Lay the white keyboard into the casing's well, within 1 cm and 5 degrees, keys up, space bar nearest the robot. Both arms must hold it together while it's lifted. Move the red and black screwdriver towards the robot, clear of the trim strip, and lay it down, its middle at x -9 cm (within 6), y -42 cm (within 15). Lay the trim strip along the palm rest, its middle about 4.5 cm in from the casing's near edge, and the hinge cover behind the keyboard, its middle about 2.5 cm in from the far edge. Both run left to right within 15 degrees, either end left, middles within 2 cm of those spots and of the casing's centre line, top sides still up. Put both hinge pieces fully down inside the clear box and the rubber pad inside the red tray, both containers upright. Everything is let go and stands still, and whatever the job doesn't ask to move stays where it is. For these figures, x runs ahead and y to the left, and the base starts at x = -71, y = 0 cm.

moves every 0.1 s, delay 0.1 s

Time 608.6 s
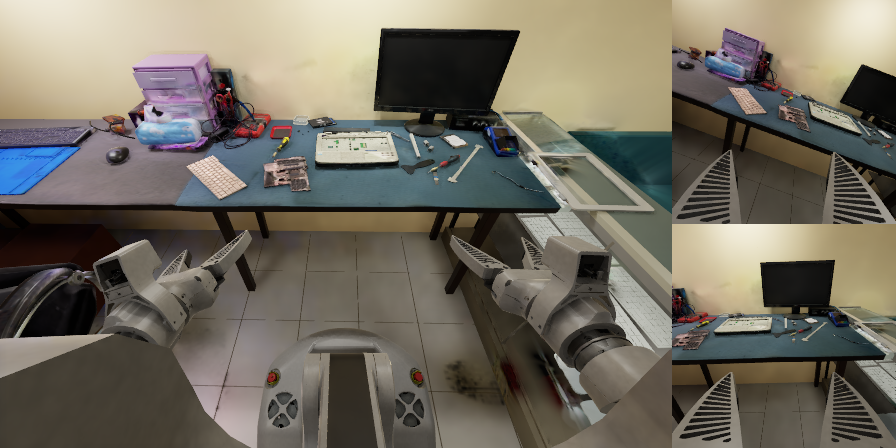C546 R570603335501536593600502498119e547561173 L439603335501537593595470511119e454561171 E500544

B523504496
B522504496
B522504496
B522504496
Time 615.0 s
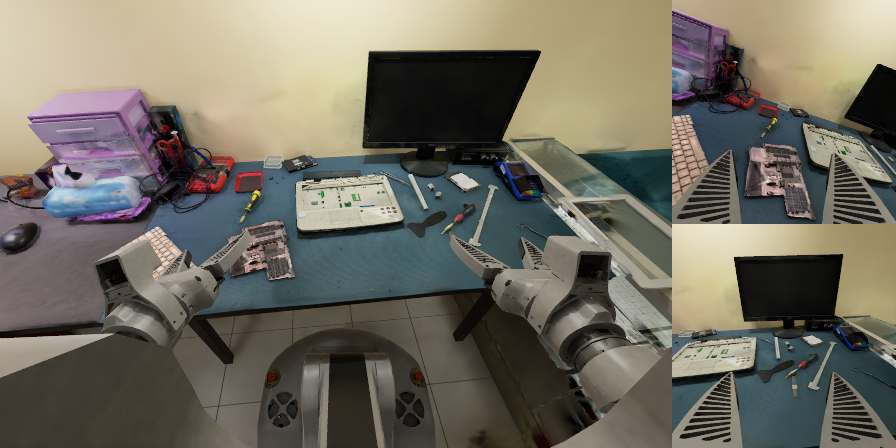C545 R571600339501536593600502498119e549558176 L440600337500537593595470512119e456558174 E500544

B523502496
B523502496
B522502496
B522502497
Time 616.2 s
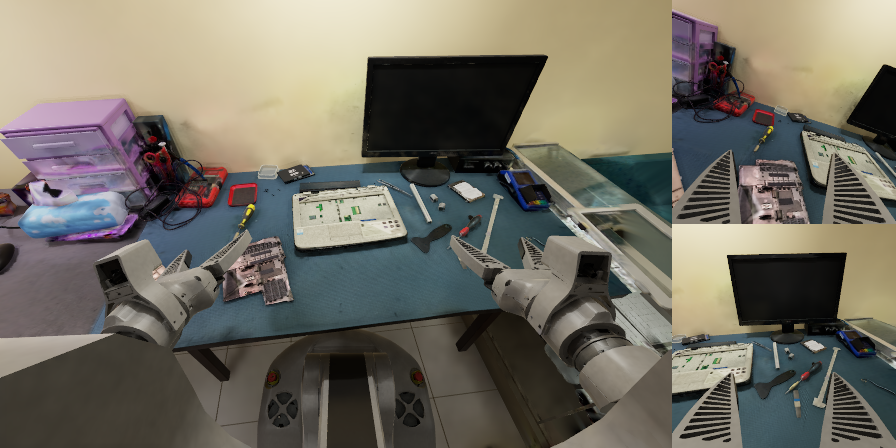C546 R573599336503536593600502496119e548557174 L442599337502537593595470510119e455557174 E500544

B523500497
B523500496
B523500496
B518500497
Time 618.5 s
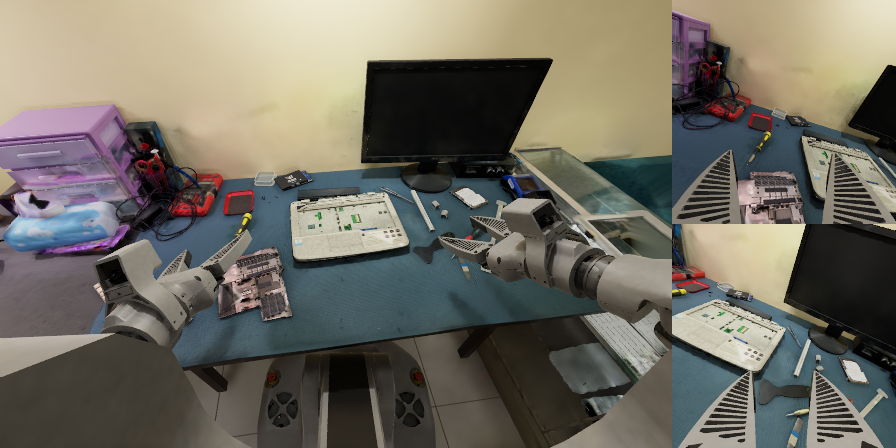C546 R564607350472555579583474548073e591582203 L442600336501537593595470511119e456558173 E500544

R499506515496483488490
R501506515496484488494
R502505516496483488492
R501505515496483488495
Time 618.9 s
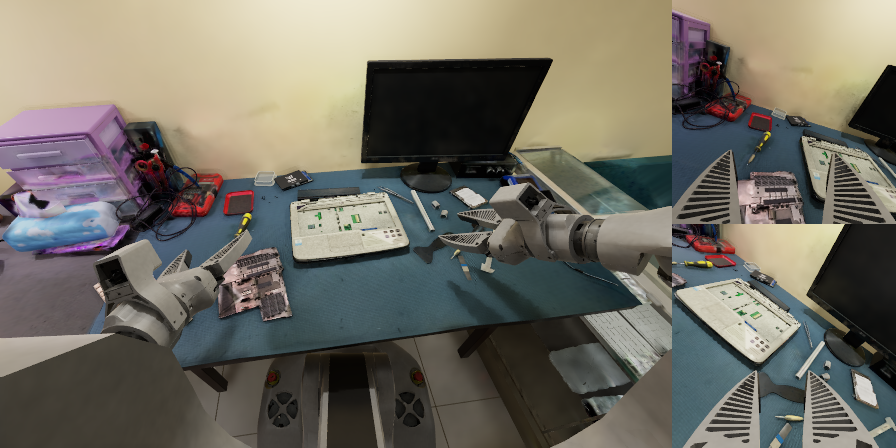C546 R564611356464566566563465570058e611577222 L442600336501537593595470511119e456558173 E500544

R503505515496483489494
R504505514496483489500
R508505514496483488495
R509505513496482488500
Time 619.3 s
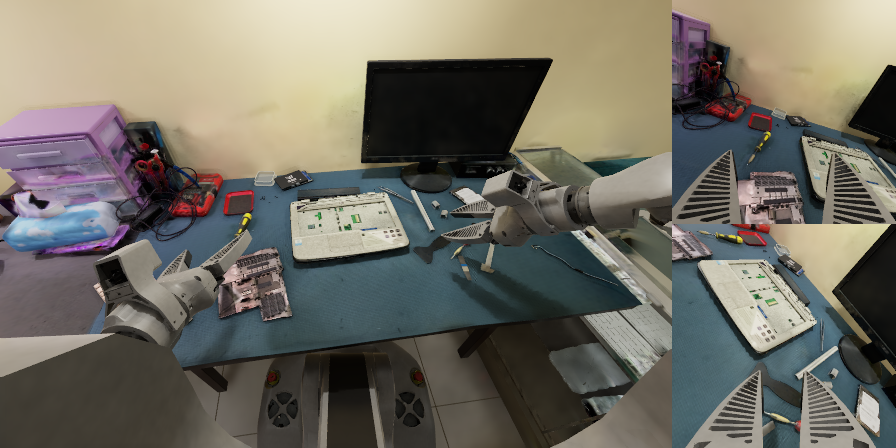C546 R566615360461575554543463582051e622568236 L442600336501537593595470511119e456558173 E500544

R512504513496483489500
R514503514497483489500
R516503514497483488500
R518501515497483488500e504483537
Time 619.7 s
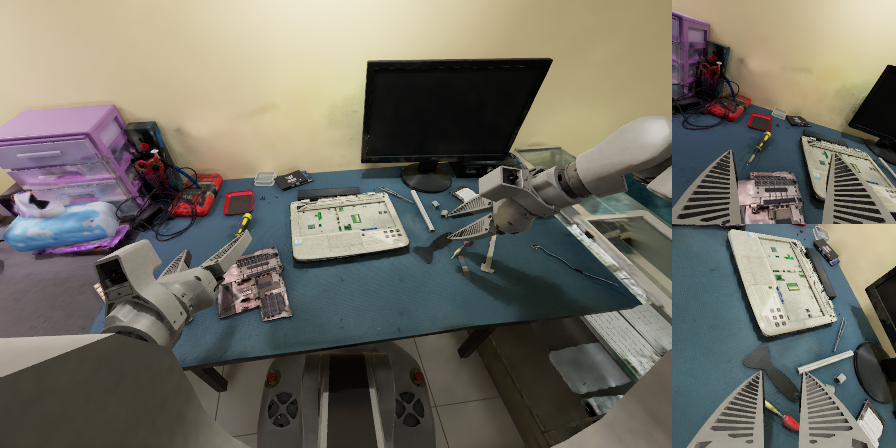C546 R570620363462584538516465592048e628557250 L442600336501537593595470511119e456558173 E500544

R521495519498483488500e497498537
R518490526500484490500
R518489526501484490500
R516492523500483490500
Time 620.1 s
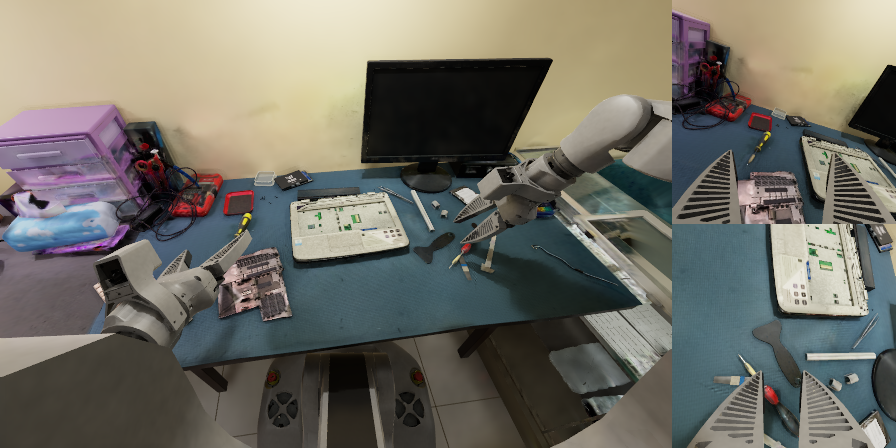C546 R578625365470593523489473596048e628554263 L442600336501537593595470511119e456558173 E500544

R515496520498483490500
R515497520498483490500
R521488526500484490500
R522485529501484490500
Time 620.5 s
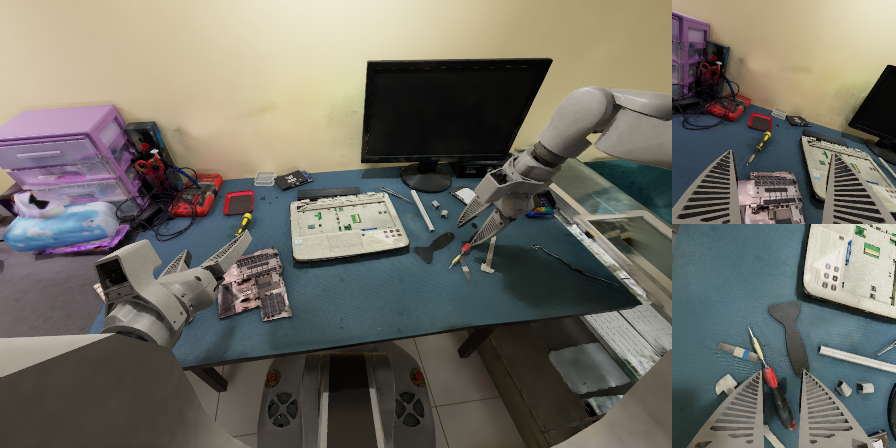C546 R585631367481598507460485591048e624550279 L442600336501537593595470511119e456558173 E500544

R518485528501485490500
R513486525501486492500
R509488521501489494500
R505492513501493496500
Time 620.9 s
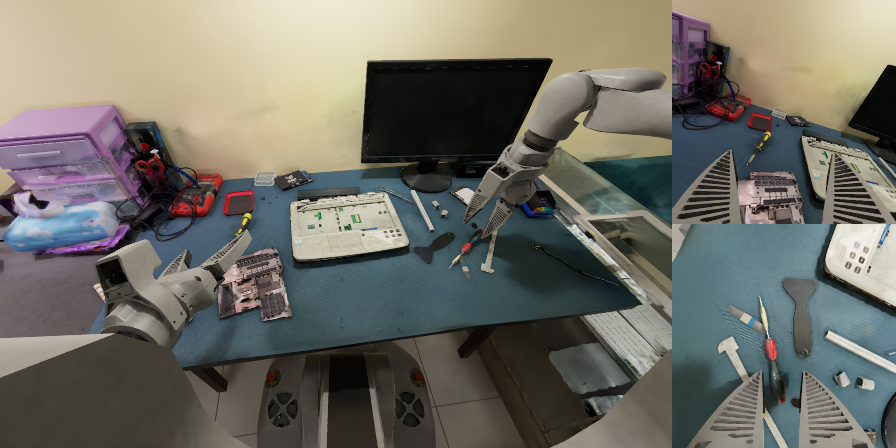C546 R591630373490599503445492583048e622542288 L442600336501537593595470511119e456558173 E500544

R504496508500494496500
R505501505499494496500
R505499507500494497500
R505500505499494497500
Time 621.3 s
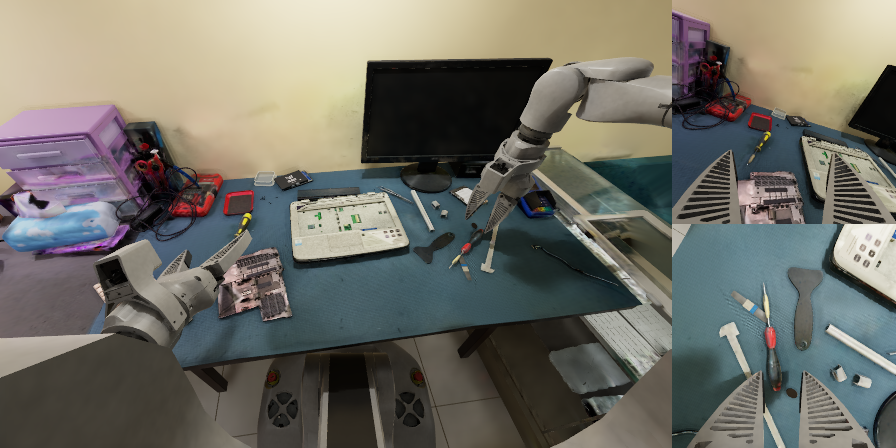C546 R593630376495600502438496578048e620539294 L442600336501537593595470511119e456558173 E500544

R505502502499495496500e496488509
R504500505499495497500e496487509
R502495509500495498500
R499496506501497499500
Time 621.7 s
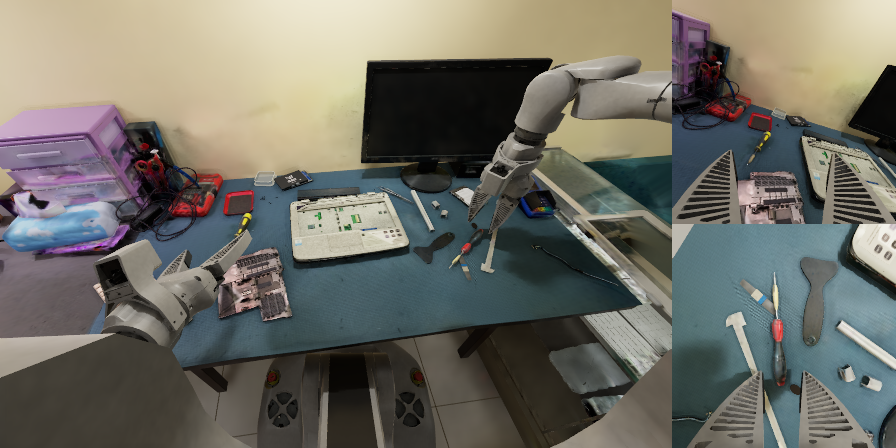C546 R596631376500600499434500575048e618536296 L442600336501537593595470511119e456558173 E500544

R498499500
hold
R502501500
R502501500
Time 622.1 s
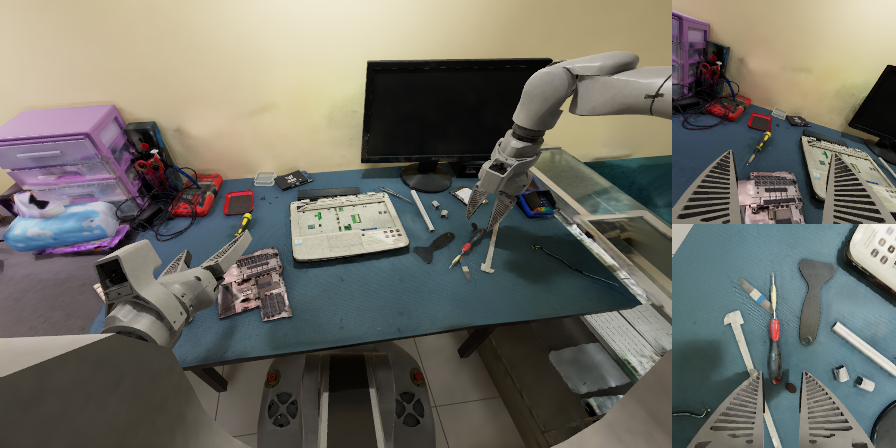C546 R595630377500600500432500574048e618536297 L442600336501537593595470511119e456558173 E500544

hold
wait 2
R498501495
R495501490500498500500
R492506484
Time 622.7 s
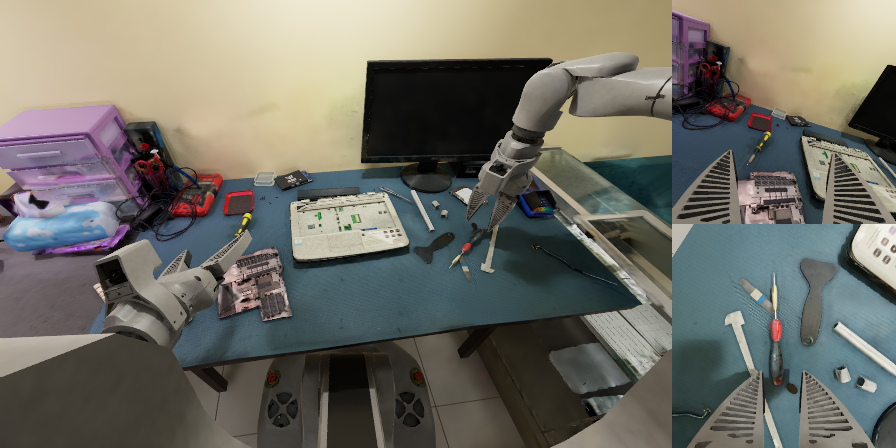C546 R594631375500600500431500573048e619535296 L442600336501537593595470511119e456558173 E500544

R491510481499498500500e509492489
R495520486e505495495
R496519501
R497518502
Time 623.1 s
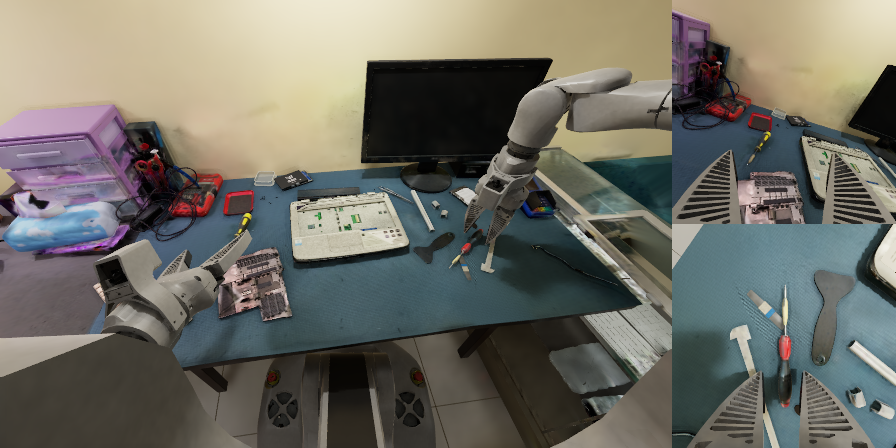C546 R593637371501600499430501572048e621535294 L442600336501537593595470511119e456558173 E500544

R499516498
R499509498500500500495
R500504498500500500495e501496500
R500502497500500500493e501496500
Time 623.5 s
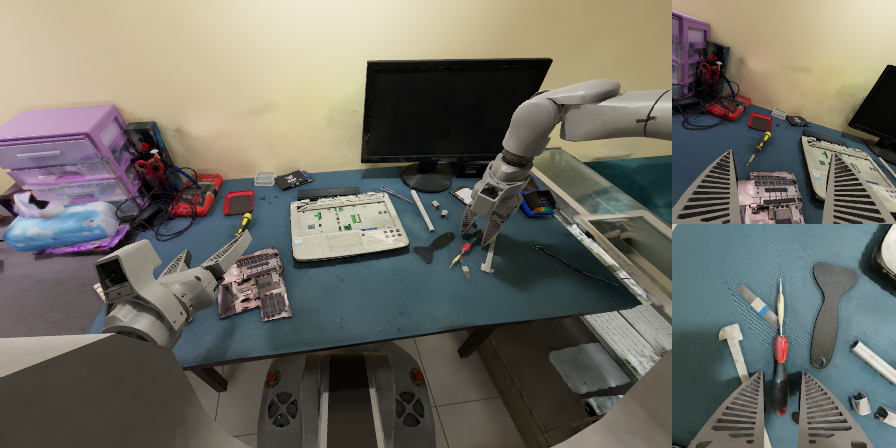C546 R593642370501600499430501572043e620536294 L442600336501537593595470511119e456558173 E500544

R497497502500500501493
R497499501500500501493
R497499500500499501493
R497500498499499501493
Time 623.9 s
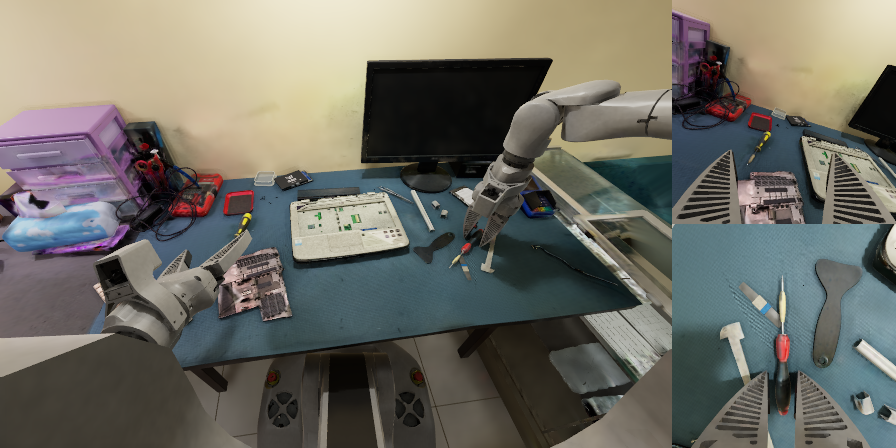C546 R593641371501600500430500572031e620535294 L442600336501537593595470511119e456558173 E500544

R498500498499500500493
R499501499500500500493
R500500500500500500493
R501500500500500500493
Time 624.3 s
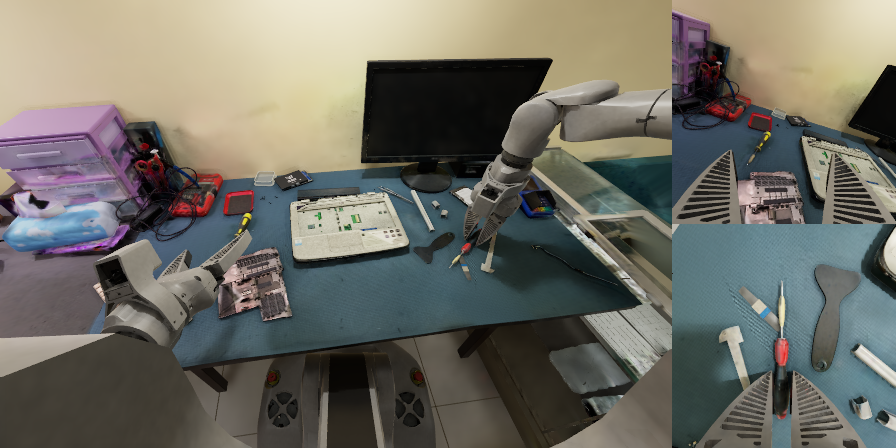C546 R592641371500600500430500571019e620535294 L442600336501537593595470511119e456558173 E500544

R501500500500500500493
R500500499500500500493
R500500499500500500495
R500500499500500500495
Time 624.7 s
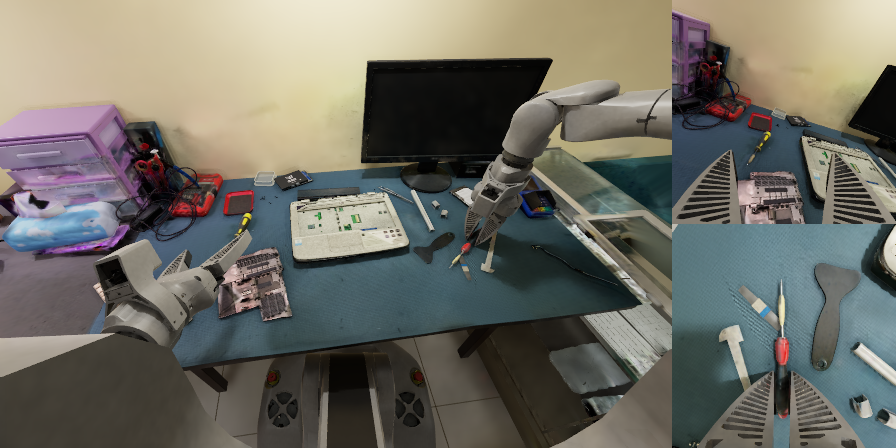C546 R592641371500600500430500571017e620535294 L442600336501537593595470511119e456558173 E500544

R501498500500500500507
R501495500
R501475500
R499456501
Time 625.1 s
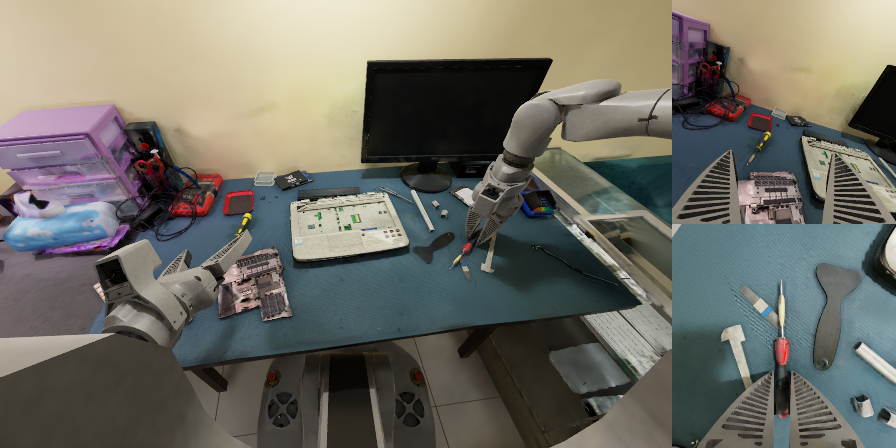C546 R593640370501600499430501571017e620534294 L442600336501537593595470511119e456558173 E500544

R498466504e504482499
R499485504e502489500
R499493505
R497496503
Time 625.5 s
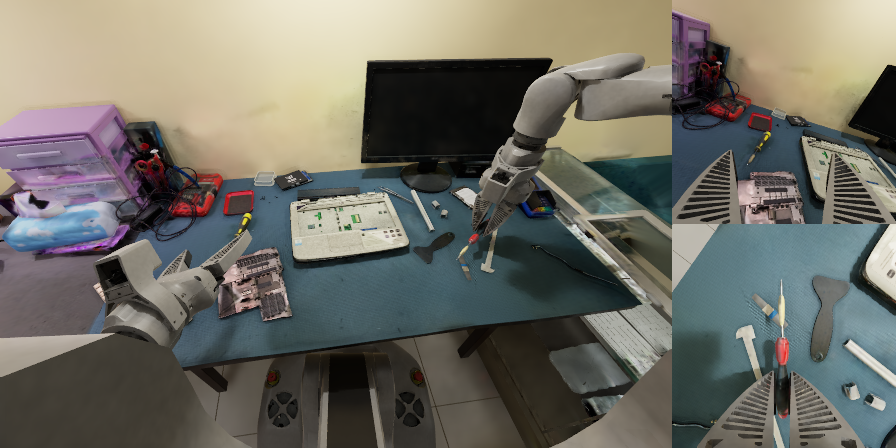C546 R593631370501600499430501572017e622530293 L442600336501537593595470511119e456558173 E500544

R497498502
R497497502
R498498502
R499499501
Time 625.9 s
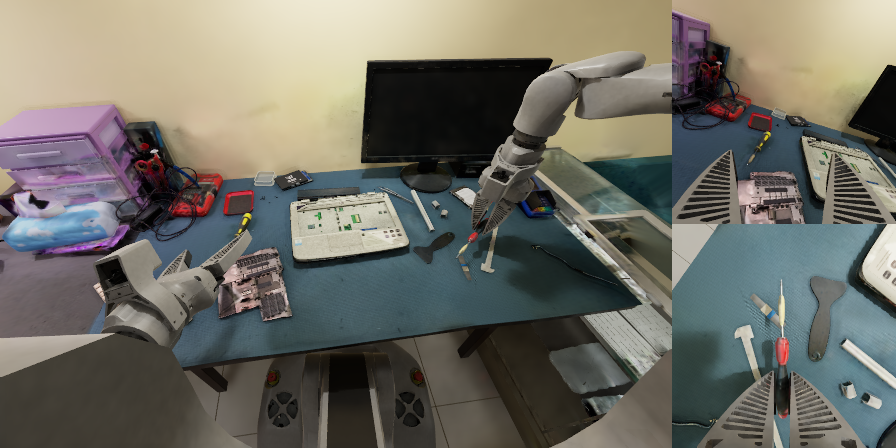C546 R593630370500600499430501571017e622530293 L442600336501537593595470511119e456558173 E500544

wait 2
R503498494
R507496488
R516496479
R524498473
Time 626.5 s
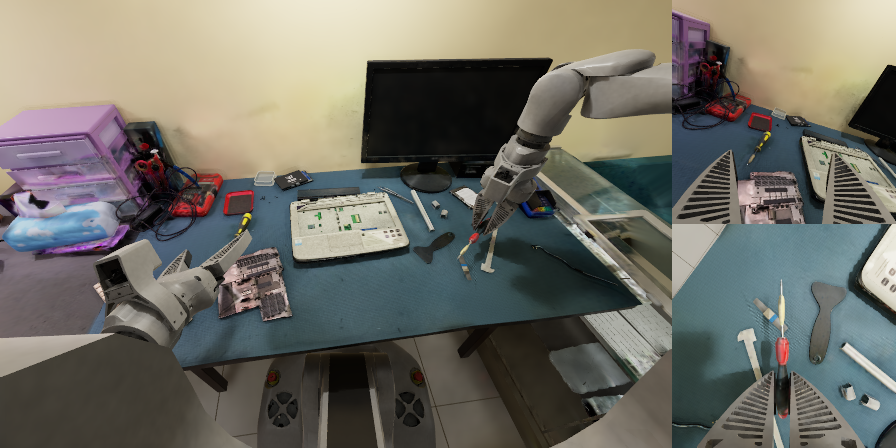C546 R593629367499600500430500571017e624529290 L442600336501537593595470511119e456558173 E500544

R527499469e516493469
R526500469e514493468
R523494477
R523496474
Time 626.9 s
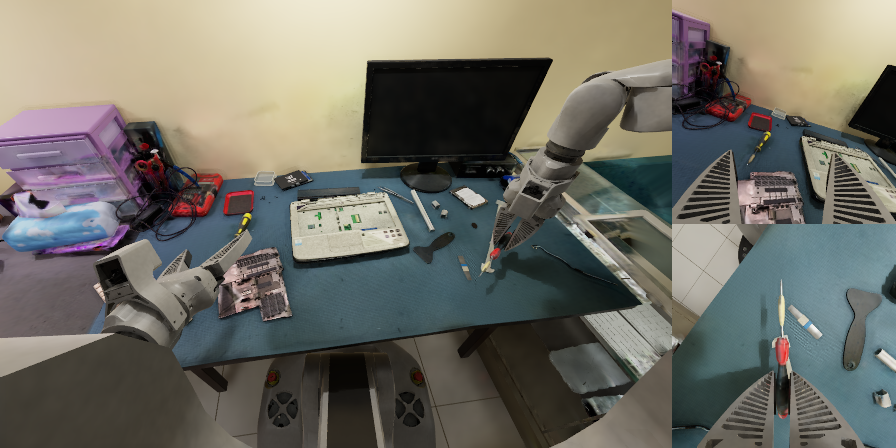C546 R602628355499600500430500571017e630528277 L442600336501537593595470511119e456558173 E500544

R524503470
R522507472
R516507481
R508508496
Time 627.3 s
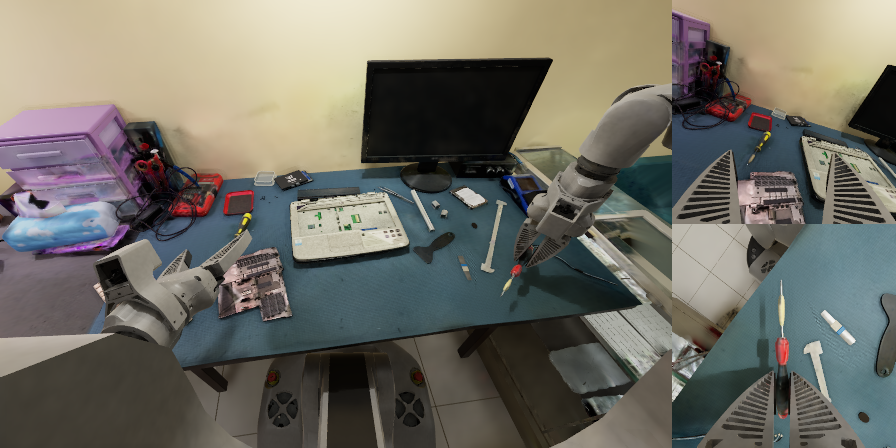C546 R609631344500600498430501571017e632529267 L442600336501537593595470511119e456558173 E500544

R505510504
R505516498
R505517495
R506513496
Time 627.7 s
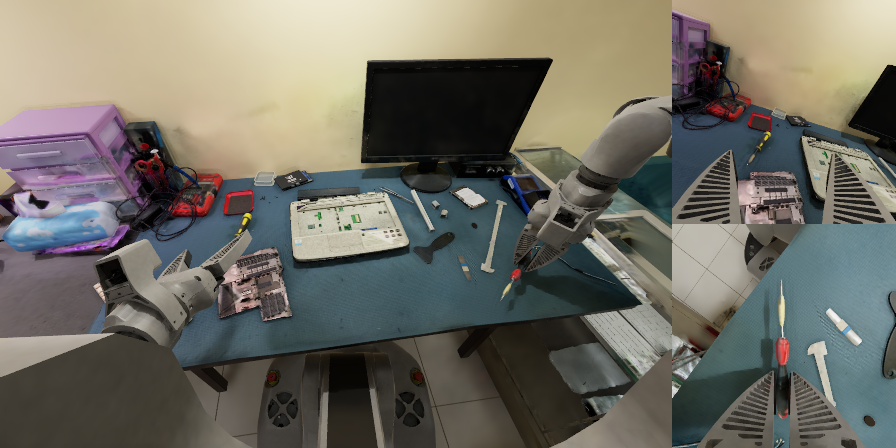C546 R609635344499600500430499571017e632529266 L442600336501537593595470511119e456558173 E500544

R506511497e500494503
R505510498e500492504
R505499512503500498500
R505502508
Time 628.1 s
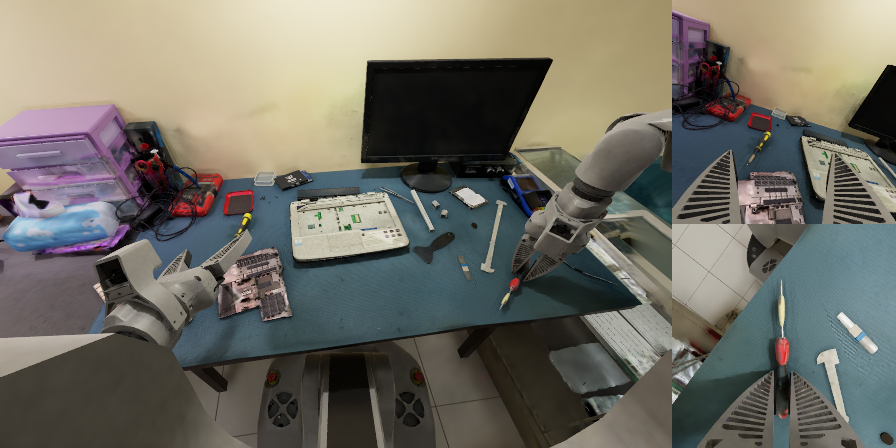C546 R609639342499600499430500571017e632528266 L442600336501537593595470511119e456558173 E500544

R505507501
R505508499
R505507498e500491505
R505505498499501499522e500491504
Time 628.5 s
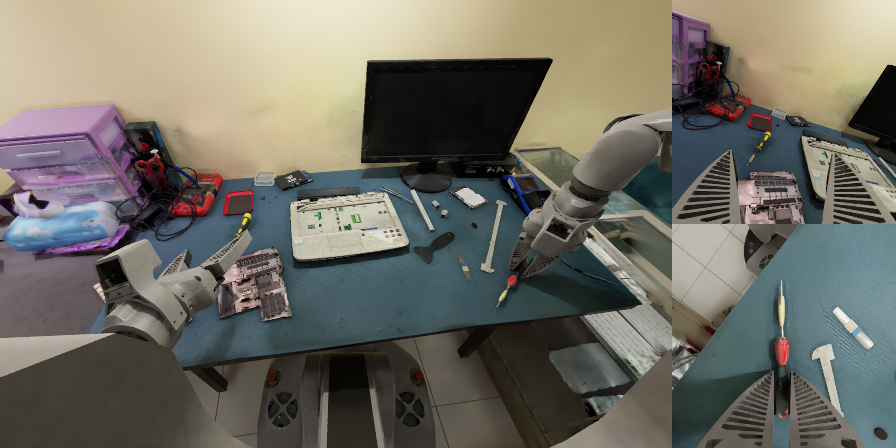C546 R609642342499600499429500571018e632527268 L442600336501537593595470511119e456558172 E500544

R505496507501501498522
R503499502500501499514
R503500500
R503501499
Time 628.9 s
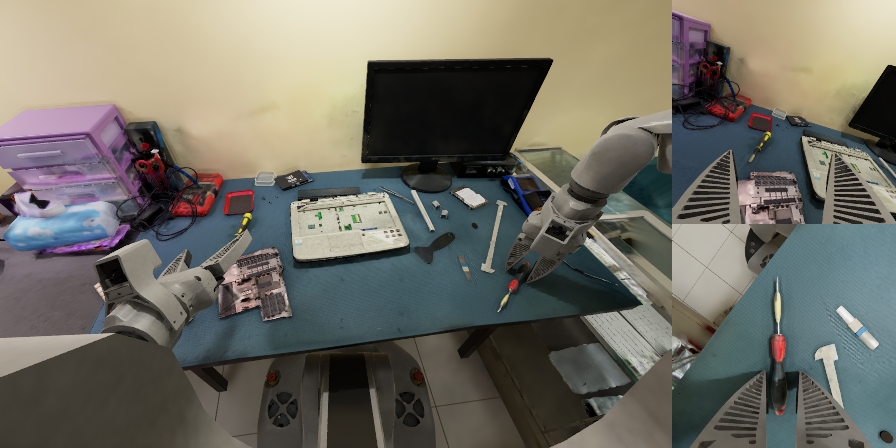C546 R610641343500600500430500571038e632525268 L442600336501537593595470511119e456558173 E500544

hold
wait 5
R500495500
R500489500
R499472507501499501500
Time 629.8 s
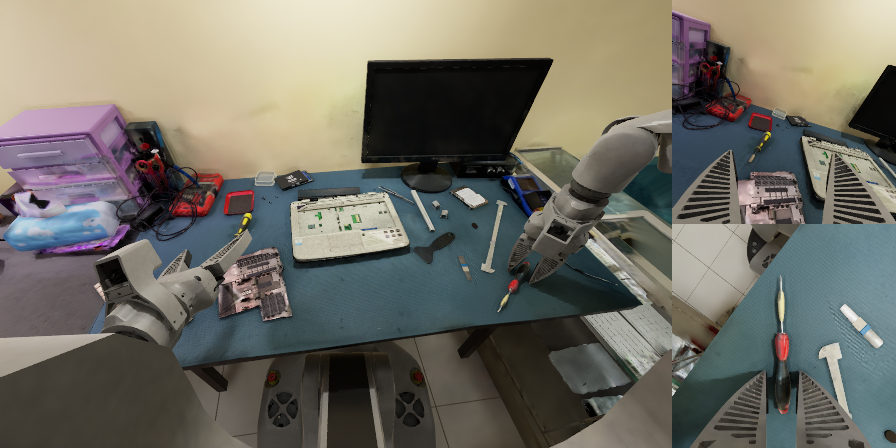C546 R611640343501600499430502572038e632524269 L442600336501537593595470511119e456558173 E500544

R498457513501497501500
R498469525501495501496e497477519
R499487534501493500500e492472535
R502493539502491499494
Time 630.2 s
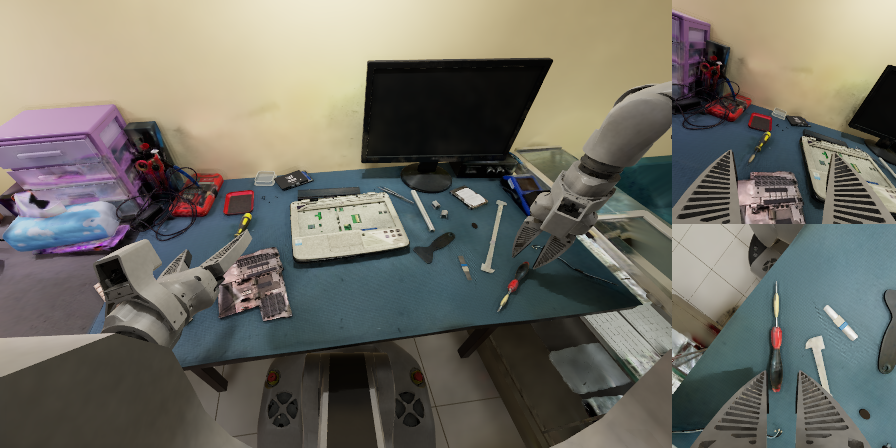C546 R611630351500600499427500568034e631520274 L442600336501537593595470511119e456558173 E500544

R500497535501491500500
R499501531499492500495
R499502531499492500500
R499502518499494500500
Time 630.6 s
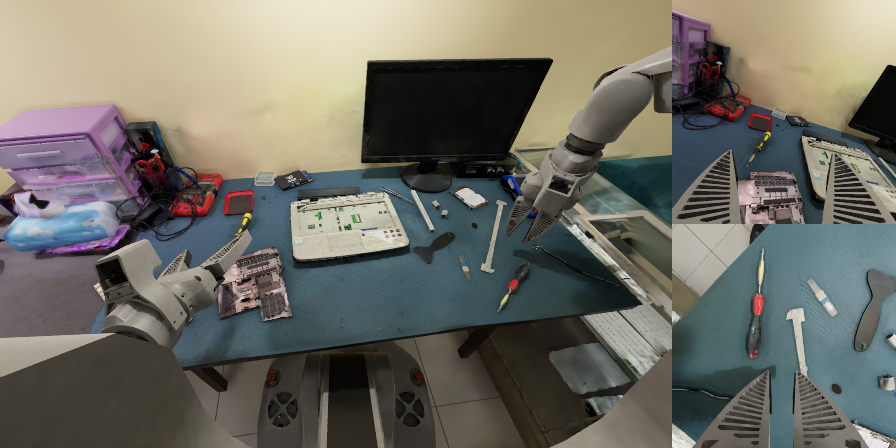C546 R612628365500600501420500560028e625516288 L442600336501537593595470511119e456558173 E500544

R498504514499495500500
R497503518499495500500
R497503519499495500500
R497503510499496500500
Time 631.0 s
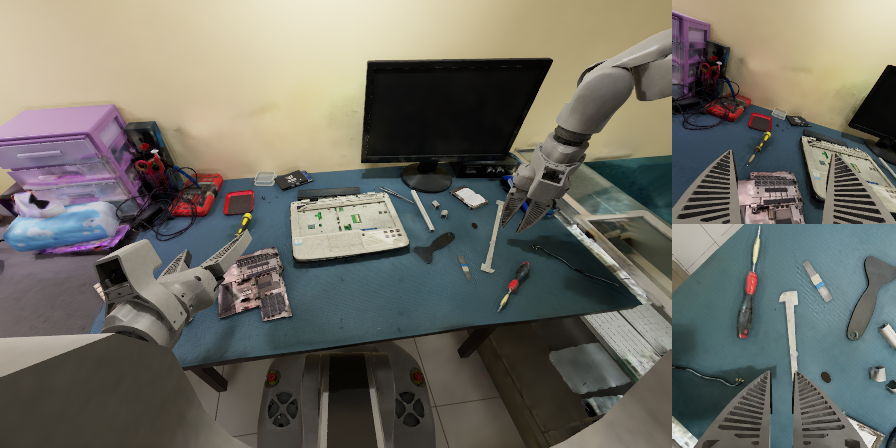C546 R612629371501600500417501556028e620517296 L442600336501537593595470511119e456558173 E500544

R497504507499497501500
R498504508
R498505508500497500500
R496505506
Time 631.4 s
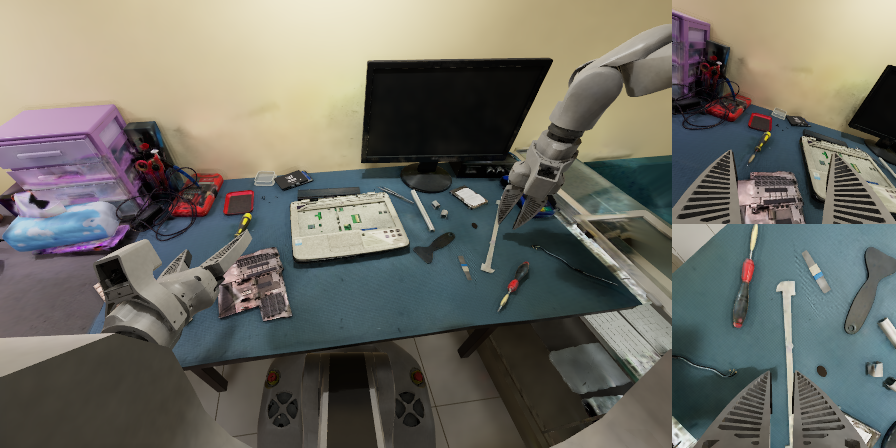C546 R612630375501600500415500553028e616519301 L442600336501537593595470511119e456558173 E500544

R499504505
R500503504499498500500
R499503504
R498503504500497500500
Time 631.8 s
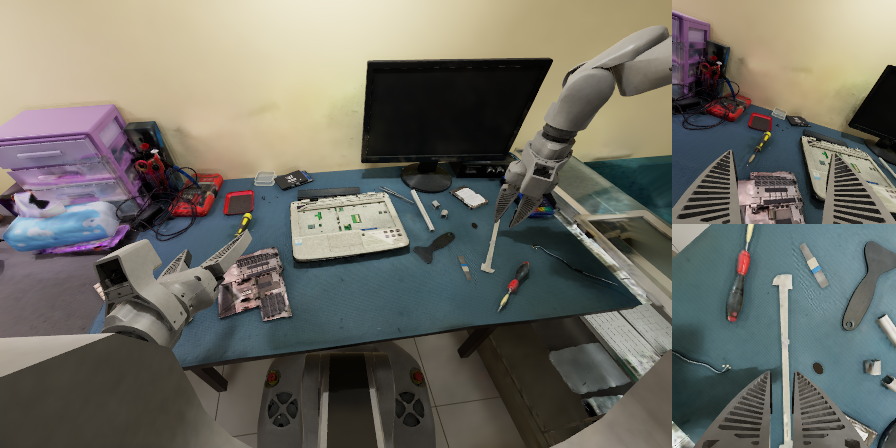C546 R612631378501600500415501552028e613521304 L442600336501537593595470511119e456558173 E500544

R498503504
hold
hold
hold
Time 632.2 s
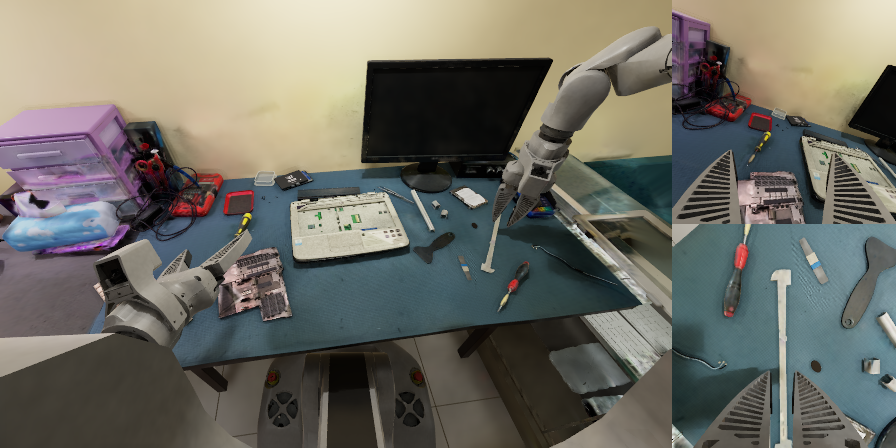C546 R612632380501600500414500551028e612523306 L442600336501537593595470511119e456558173 E500544

hold
hold
R500506499
R499513499
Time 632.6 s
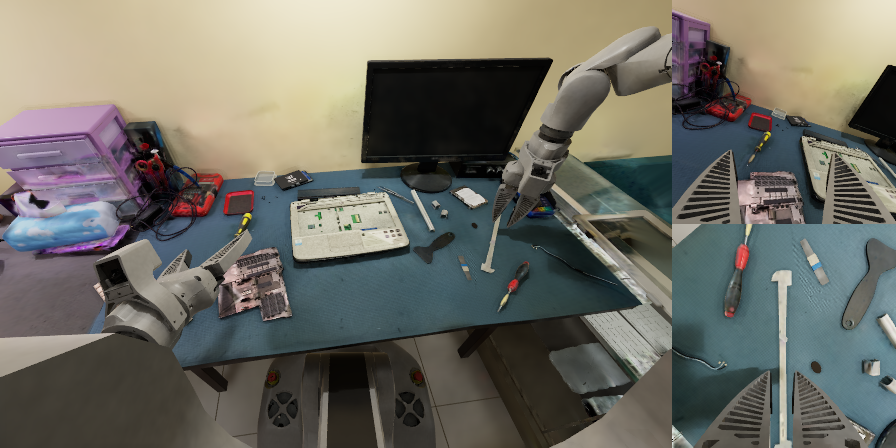C546 R611633379501600500413500550028e611523306 L442600336501537593595470511119e456558173 E500544

R500521499
R501526501e491519505
R501520501e492516505
R501514498
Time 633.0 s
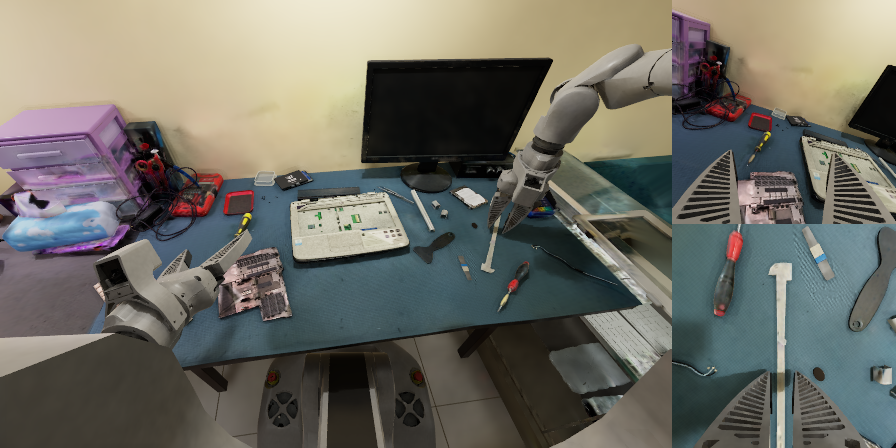C546 R611641379500600500413500549028e610527307 L442600336501537593595470511119e456558173 E500544

R501507501
R501504502e495504503
R501502502500500500495
R502501501500500500495
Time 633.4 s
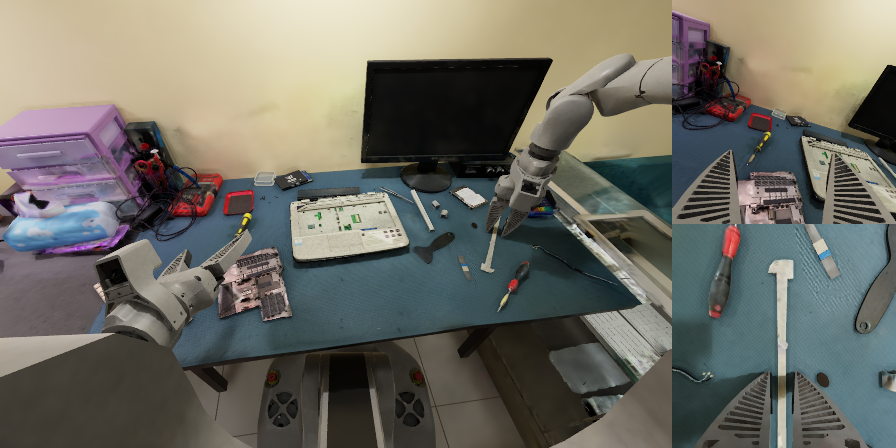C546 R611642379500600500413500550026e609529307 L442600336501537593595470511119e456558173 E500544

R501501501500500500492
R500501500500500500495
hold
hold
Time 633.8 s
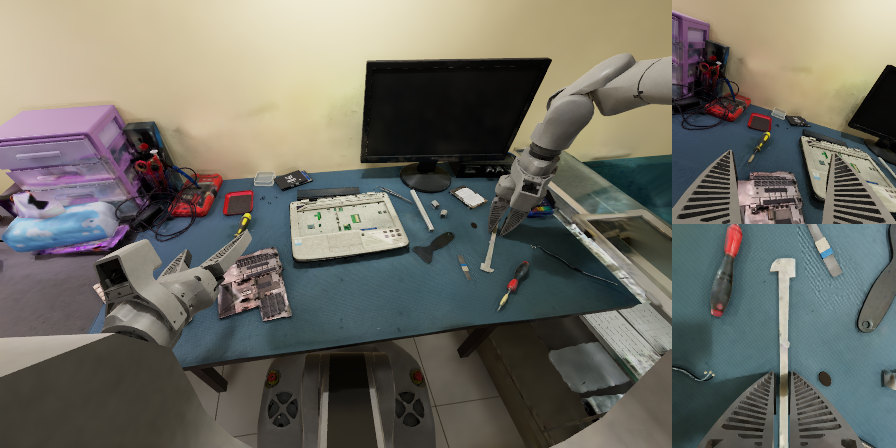C546 R611642379500600500413500549017e609530308 L442600336501537593595470511119e456558173 E500544

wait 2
R500501500500500500495
R500501500500500500495
R500501500500501500493
R499501500500501500495
